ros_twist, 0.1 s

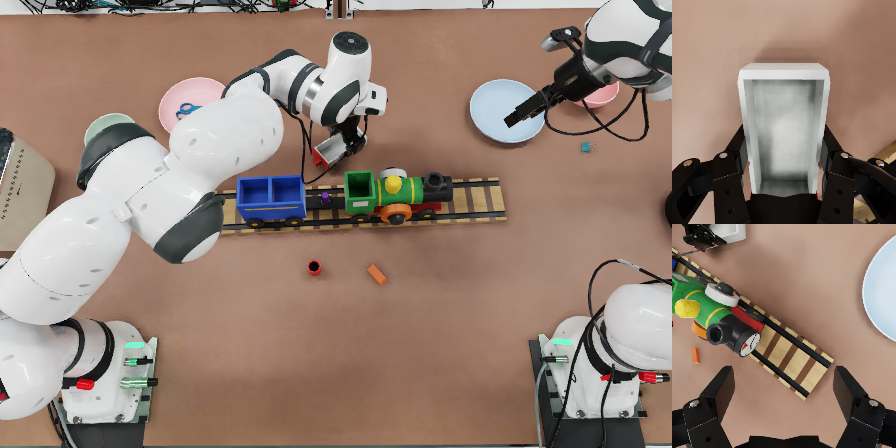R 444 -362 242, -1 45 -89, 52 -76 -39, 83. L 518 4 25, -3 4 -100, -79 -61 0, 61. Camera -94 16 1035, 36 1 -93, -1 -100 -1

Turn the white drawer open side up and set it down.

right_twist: {linear: {x: 0.000, y: 0.000, z: 0.000}, angular: {x: 0.00, y: 0.00, z: 0.00}}
right_gripper: {position: 0.083}
left_twist: {linear: {x: 0.000, y: 0.000, z: 0.000}, angular: {x: 0.00, y: 0.00, z: 0.00}}
left_gripper: {position: 0.021}
